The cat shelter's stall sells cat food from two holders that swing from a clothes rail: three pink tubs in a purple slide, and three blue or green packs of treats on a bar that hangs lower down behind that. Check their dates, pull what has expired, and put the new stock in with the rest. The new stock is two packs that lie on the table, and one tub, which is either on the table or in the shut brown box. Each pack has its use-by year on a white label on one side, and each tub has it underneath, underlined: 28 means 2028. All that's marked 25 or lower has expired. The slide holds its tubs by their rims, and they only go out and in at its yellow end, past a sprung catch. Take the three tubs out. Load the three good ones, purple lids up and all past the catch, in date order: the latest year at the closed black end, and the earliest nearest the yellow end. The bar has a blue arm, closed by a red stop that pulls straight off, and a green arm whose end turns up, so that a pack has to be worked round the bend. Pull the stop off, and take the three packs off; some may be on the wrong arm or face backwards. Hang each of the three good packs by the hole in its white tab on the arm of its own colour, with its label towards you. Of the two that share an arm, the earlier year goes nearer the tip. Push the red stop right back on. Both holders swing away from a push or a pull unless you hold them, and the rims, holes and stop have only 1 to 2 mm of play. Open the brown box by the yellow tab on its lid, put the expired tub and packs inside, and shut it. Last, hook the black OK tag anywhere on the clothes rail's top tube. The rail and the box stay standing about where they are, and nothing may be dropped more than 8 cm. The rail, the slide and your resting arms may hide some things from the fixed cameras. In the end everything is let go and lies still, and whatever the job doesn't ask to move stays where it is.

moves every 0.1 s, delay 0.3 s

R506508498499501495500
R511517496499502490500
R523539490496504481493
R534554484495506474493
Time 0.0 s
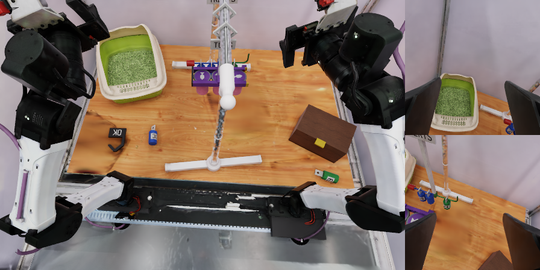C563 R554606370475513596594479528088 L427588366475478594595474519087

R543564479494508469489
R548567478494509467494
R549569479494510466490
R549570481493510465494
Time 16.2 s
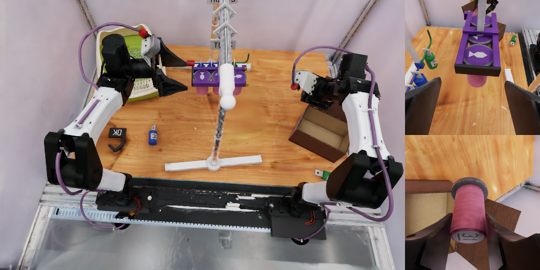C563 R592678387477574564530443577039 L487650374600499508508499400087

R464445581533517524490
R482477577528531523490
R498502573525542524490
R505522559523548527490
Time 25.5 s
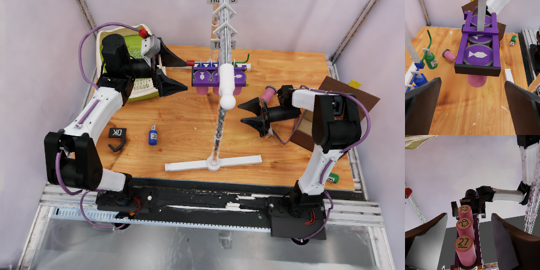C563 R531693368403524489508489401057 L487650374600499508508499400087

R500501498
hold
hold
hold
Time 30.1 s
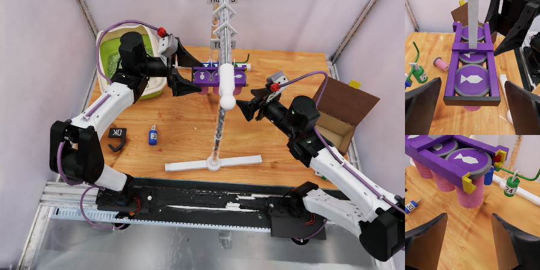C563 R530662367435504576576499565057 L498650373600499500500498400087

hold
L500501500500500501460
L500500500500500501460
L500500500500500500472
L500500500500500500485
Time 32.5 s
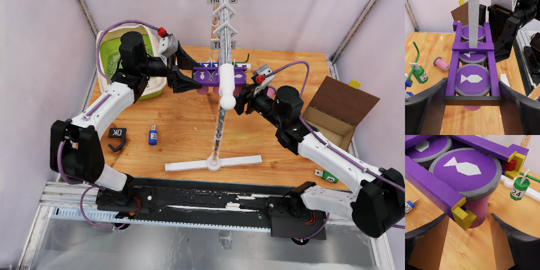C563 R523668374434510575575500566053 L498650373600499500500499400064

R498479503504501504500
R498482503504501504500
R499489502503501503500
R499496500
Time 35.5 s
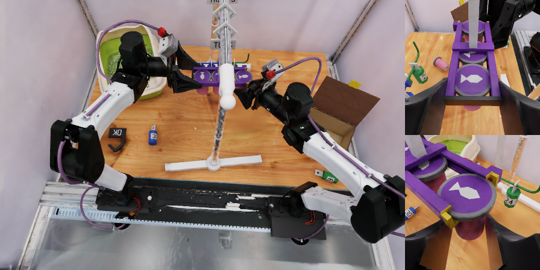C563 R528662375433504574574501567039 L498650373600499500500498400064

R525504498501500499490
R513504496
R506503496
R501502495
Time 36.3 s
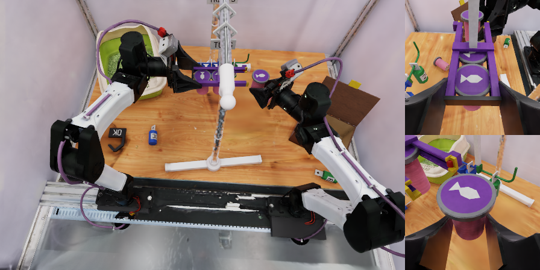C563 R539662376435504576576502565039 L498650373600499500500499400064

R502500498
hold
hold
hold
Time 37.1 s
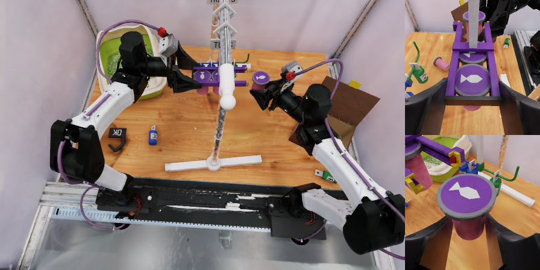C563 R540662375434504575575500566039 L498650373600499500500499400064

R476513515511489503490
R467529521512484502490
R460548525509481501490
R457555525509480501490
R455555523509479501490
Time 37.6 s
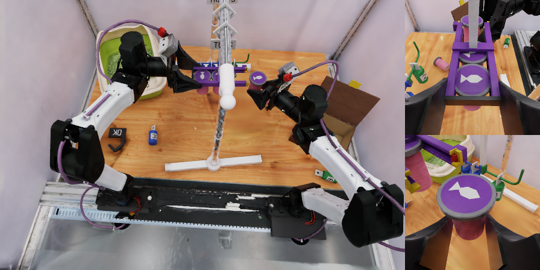C563 R536669379429502571571499571039 L498650373600499500500499400064

R454554522509478501490
R454551525509478502490
R453545531510479503490
R458539530511483503490
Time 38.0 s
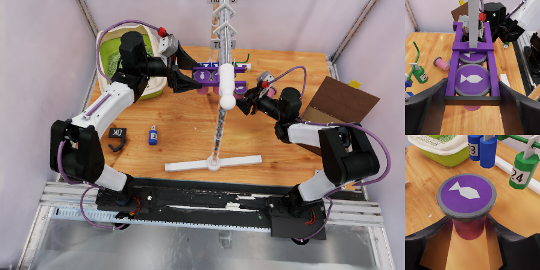C563 R526699387418509556557504582039 L498650373600499500500499400064

R465539524510486503490
R476529514508491503490
R484521509507494502490
R490510504505497502490
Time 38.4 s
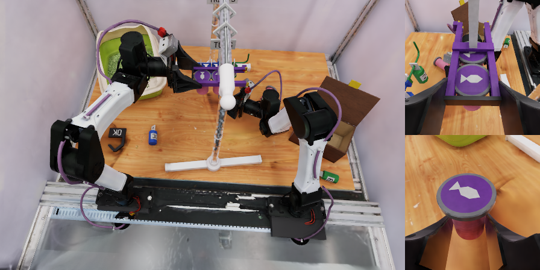C563 R516719396410509543543504590039 L498650373600499500500499400064

R490502504505497502490
R491498504504498502490
R491498503503498501490
R492498503503498501490
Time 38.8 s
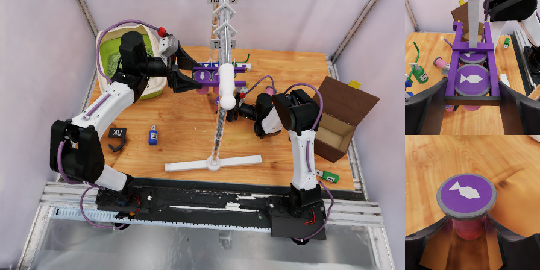C563 R514727397409508540540503591039 L498650373600499500500499400064

R492498503502498501490
R492498503502498501490
R492498503
R493498502
R494498500
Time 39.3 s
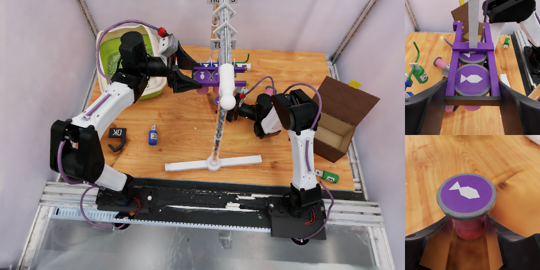C563 R514727397408507540540502592039 L498650373600499500500499400064

R497499500
hold
hold
hold
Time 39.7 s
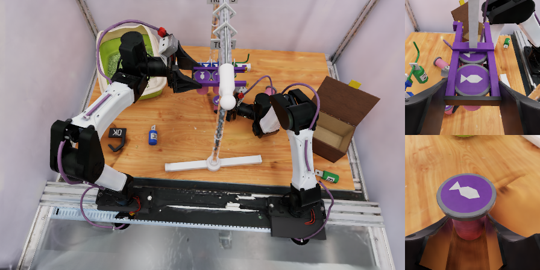C563 R512727397408506538538501592039 L498650373600499500500499400064

hold
R501500500500501500526
R501500500500501500526
R501500500500501500522
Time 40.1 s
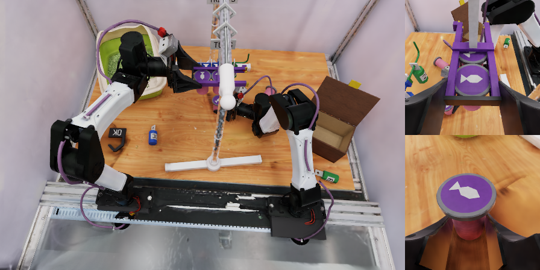C563 R512727398408506538538500592039 L498650373600499500500499400064

hold
hold
R501502500
R501502500
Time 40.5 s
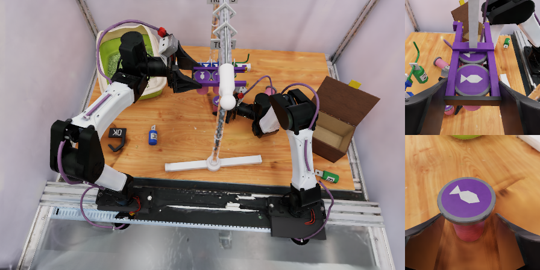C563 R512726398408505538538499592064 L498650373600499500500499400064

R505499497
R510496494499499500500
R523481491500503501500
R535465489501507502500
R535439487505518506500
R529417490510528509500
R517413484511536511500
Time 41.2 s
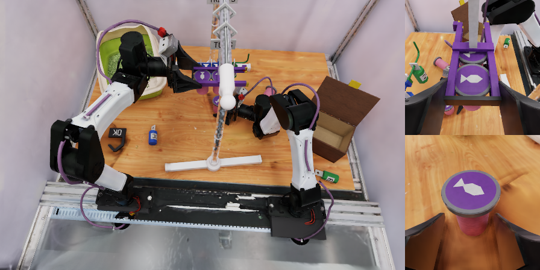C563 R514727395408507539539502592064 L498650373600499500500499400064

R509418478510540511500
R506424474509542510495
R511429473508544509495
R513430473507543510494
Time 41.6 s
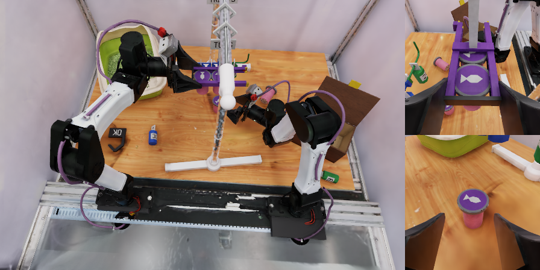C563 R520704387421497561561497579064 L498650373600499500500499400064

R514435471506541509500
R507450473504530507500
R500463477503519505500
R503480492501513501500
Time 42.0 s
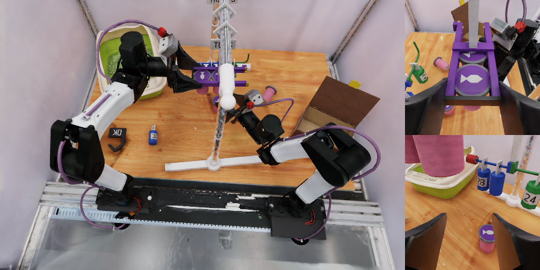C563 R515678375441478578580498560058 L498650373600499500500499400064

R505489501500510499500
R508493505500507499500
R506494504500505499500
R503493502501503499500
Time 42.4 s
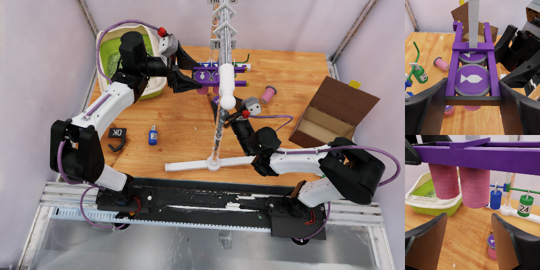C563 R512667367455471584588501548058 L498650373600499500500499400064

R502493501
R501493501
R500495500
hold
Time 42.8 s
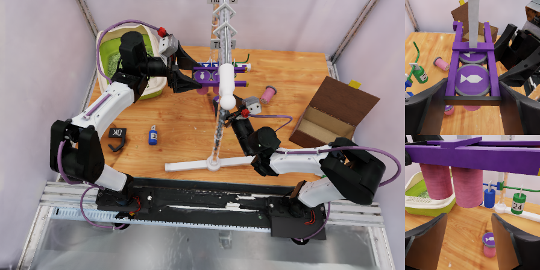C563 R514667368459472587590501543058 L498650373600499500500499400064

hold
hold
hold
hold
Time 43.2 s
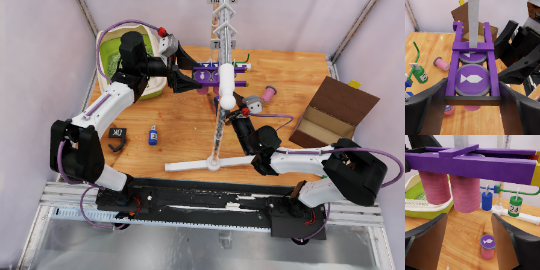C563 R514666368460472587591500542058 L498650373600499500500499400064

hold
R497499502
R494498504500498500500
R490496509501497500495
R487497514501497499495
R486499518500497498500
R487502520
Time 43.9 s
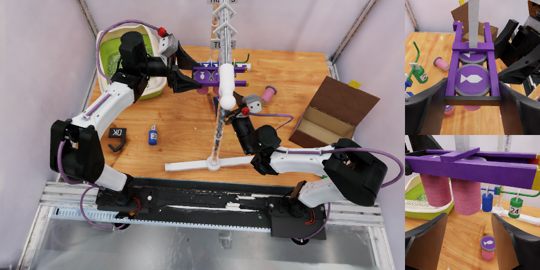C563 R513663368460470587591501542056 L498650373600499500500499400064

R492503517499499498500
R494504514
R496507509
R497508507
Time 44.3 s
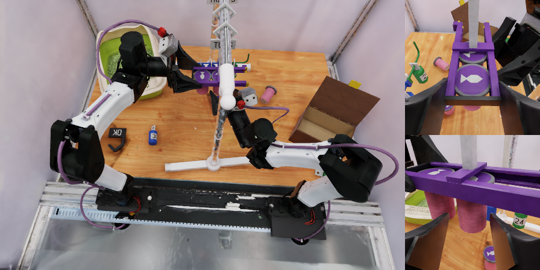C563 R509660373459469586590500543053 L498650373600499500500499400064

R498508505
R498509505
R499508505
R499508505
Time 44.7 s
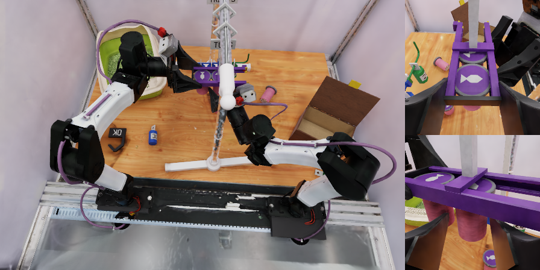C563 R509660374458469585590499544053 L498650373600499500500499400064

R499507504
R499504502
hold
hold
hold
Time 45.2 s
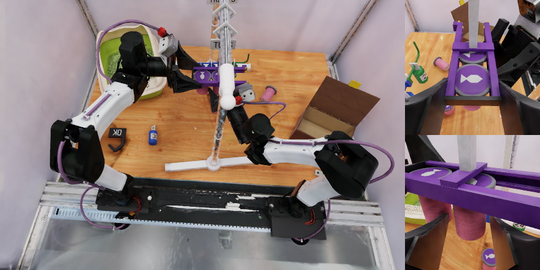C563 R509662375457471586590498544053 L498650373600499500500499400064

hold
R500500500500501501471
R500500500500501500471
R500500500500501500480
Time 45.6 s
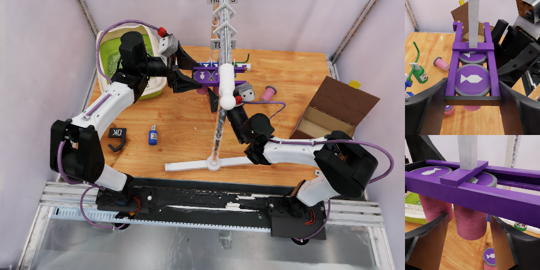C563 R508662375457471585590499545053 L498650373600499500500499400064

R500499500500501500485
R501499500500501500485
R501499500500501500485
R503500500500500500490
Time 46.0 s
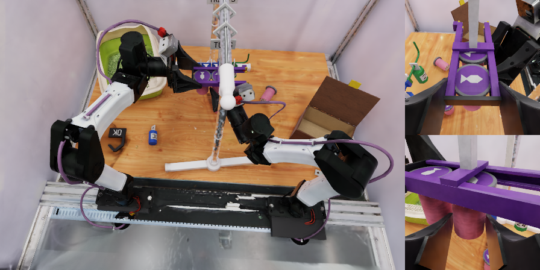C563 R508662375457471585590499545040 L498650373600499500500499400064

R505500499
R513501499500498500490
R521501499
R530501498
R537501498
R534501498500501501490
R529500498
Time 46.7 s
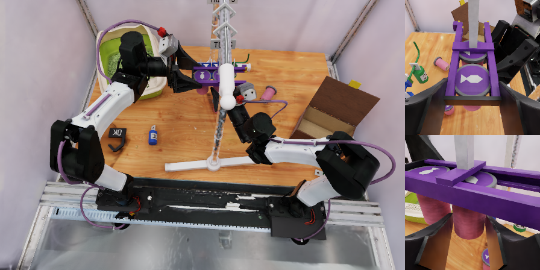C563 R511662376456471585589498546040 L498650373600499500500499400064

R519500497
R513500496
R509500496 L500500498
R508500496
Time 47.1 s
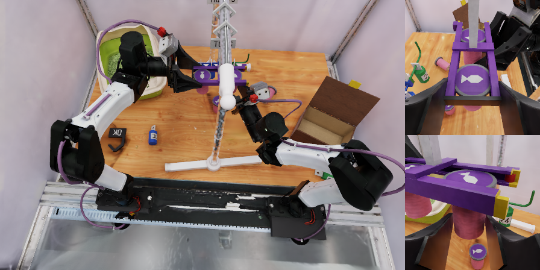C563 R520662376457471585589498545040 L498650373600499501501499400064

R508500496
R508500496
R507500497
R504500498
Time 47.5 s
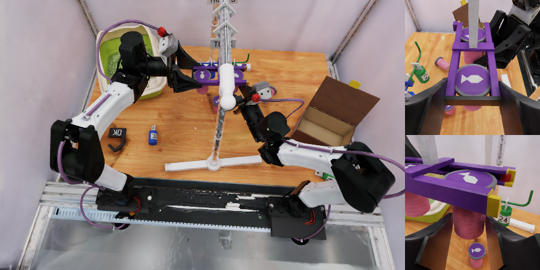C563 R520662376456471585589499545040 L498650373600499501501499400064

R502500499
hold
hold
R500500500500501500514
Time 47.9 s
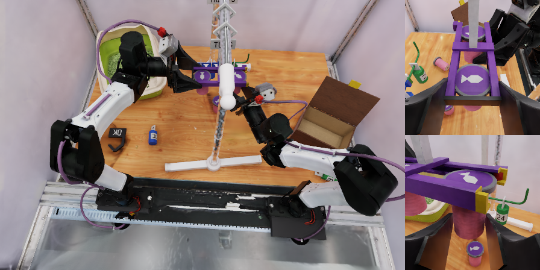C563 R522662376457471586589499545040 L498650373600499500500498400064

R500500500500501500510
R500500500500501500509
hold
R499502500
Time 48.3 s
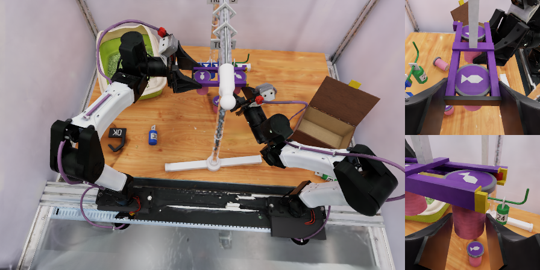C563 R522662375457470585589500545050 L498650373600499500500498400064

R498503500
R494514499494496494500
R489525498489491490500
R489529495482485485500
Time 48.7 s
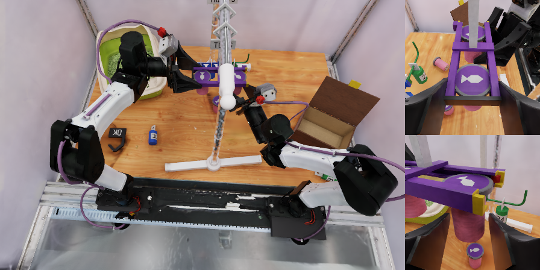C563 R522661375458469585590500544050 L498650373600499500500498400064

R488529491477480483500
R492516492477478484500
R492503492478478487500
R493494497484482491500
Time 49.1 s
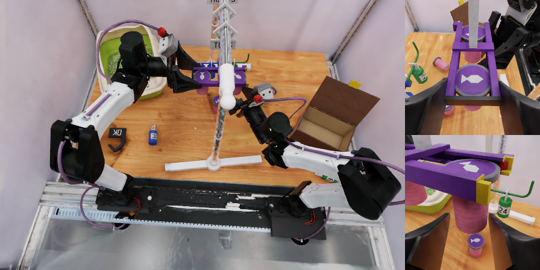C563 R522667375450484585586497550050 L498650373600499500500498400064

R495489500489487494500
R495494499493491496500
R495496498495494498500
R494497497497495499500
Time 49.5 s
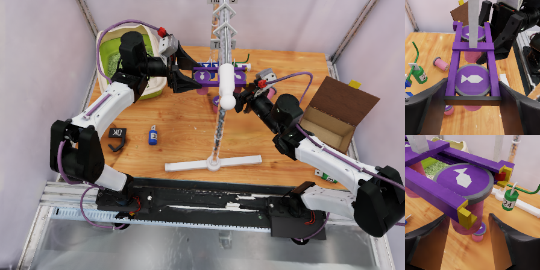C563 R523664375438499579579498562050 L498650373600499500500498400064

R495495498499496500500
R496491499
R496490500
R497491500
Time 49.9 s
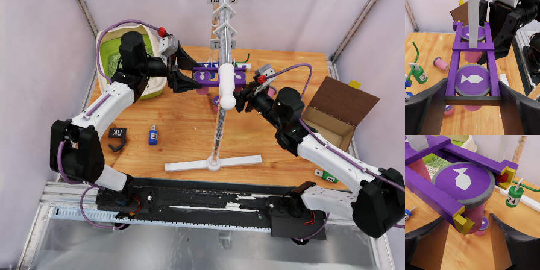C563 R523665375436504577577499564050 L498650373600499500500498400064

R498493501
R499498500
hold
hold
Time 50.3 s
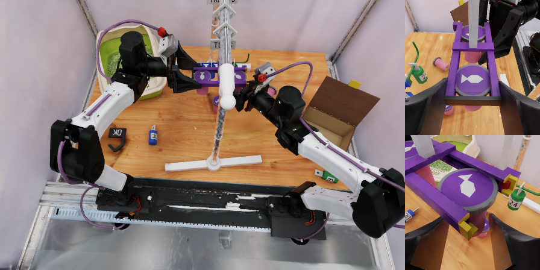C563 R522662375434502575575499566050 L498650373600499500500498400064

hold
hold
hold
R500500501500501499475
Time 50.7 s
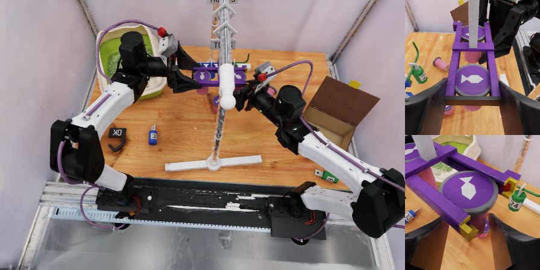C563 R522662375434503575575499566050 L498650373600499500500498400064

R500501501499501499475
R500500501500501499482
R500500501500500500486
R500500501500500500486
R500500501500500500486
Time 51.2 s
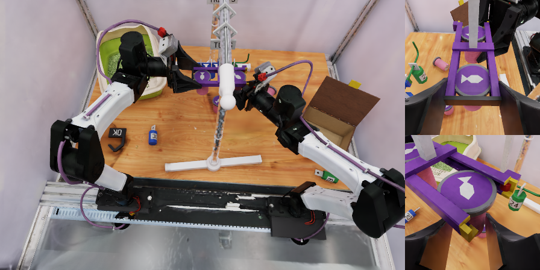C563 R522662375434503575575499566039 L498650373600499500500498400064

R501500500
R502501499500499500490
R507501498
R512501498500498500490
R517501498
R520502496
R521502495500498499490
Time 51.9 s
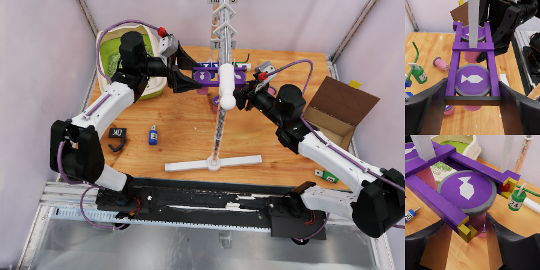C563 R523662375433504574574499567039 L498650373600499500500498400064

R524503495
R529503496
R532503496
R530502498502501500490
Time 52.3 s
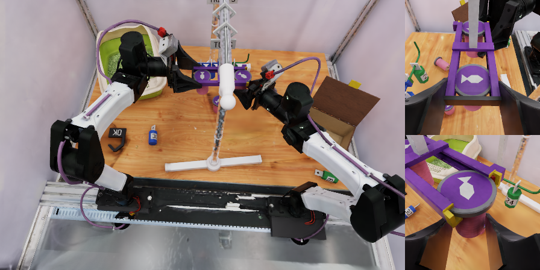C563 R528662375432505573573500568039 L498650373600499501501499400064

R525503497502501500490
R512509494
R504512493499497499490
R500512494499497499490
